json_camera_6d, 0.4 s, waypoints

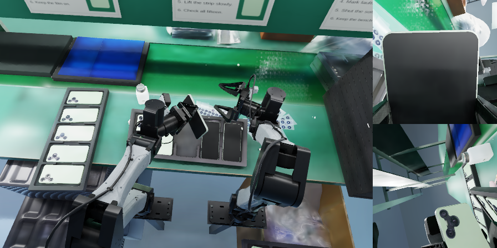R 122 -98 773, -86 -41 29, -7 68 73, 98. L 12 -38 772, 68 -36 64, 44 -51 -74, 70. Camera 832, 1 -51 -86
{"right": {"position": [0.122, -0.098, 0.773], "rotation": [0.499, -0.608, 0.618, -0.075, 0.680, 0.730], "gripper": 0.098}, "left": {"position": [0.012, -0.038, 0.772], "rotation": [-0.591, -0.785, 0.185, 0.439, -0.506, -0.743], "gripper": 0.070}}

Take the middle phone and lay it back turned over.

{"right": {"position": [0.122, -0.098, 0.772], "rotation": [0.499, -0.610, 0.616, -0.075, 0.678, 0.732], "gripper": 0.098}, "left": {"position": [-0.004, -0.012, 0.789], "rotation": [-0.470, -0.868, -0.160, 0.789, -0.332, -0.518], "gripper": 0.060}}
